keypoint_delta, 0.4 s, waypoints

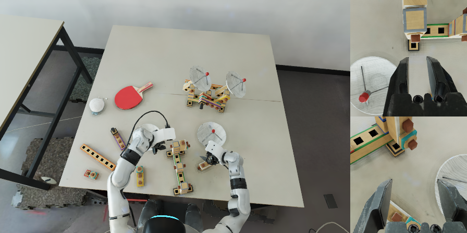R 154 945 311, -65 62 43, 47 -12 88, 56. L -40 886 320, 48 88 9, 20 -1 -98, 23. Camera 1050, 1 88 47, 100 -1 0

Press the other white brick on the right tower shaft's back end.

R492482503569562463519534482 L500500500501500496499500505
